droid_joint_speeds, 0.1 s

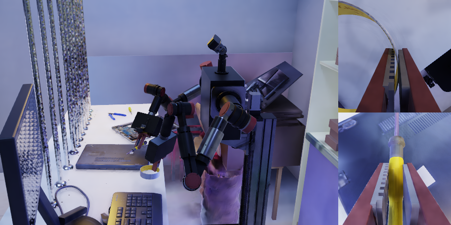R joints 159 -116 -126 -66 28 90 6, 462 151 68, 40 51 -76, 79 -62 0, 10. L joints -124 -60 109 -143 -65 130 -28, 384 373 68, 23 -18 -96, -62 -79 0, 3. Torso joints 661. Base. Head -14 49. Camera 396 1708 803, -5 -94 -34, -100 5 0

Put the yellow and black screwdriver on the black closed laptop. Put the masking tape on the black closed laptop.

[-0.17, 0.07, -0.09, -0.04, -0.01, -0.13, 0.00, 1.00, 0.00, 0.00, 0.00, 0.00, 0.00, 0.00, 0.00, 1.00, 0.000, 0.000, 0.000, 0.00, 0.00, 0.00]
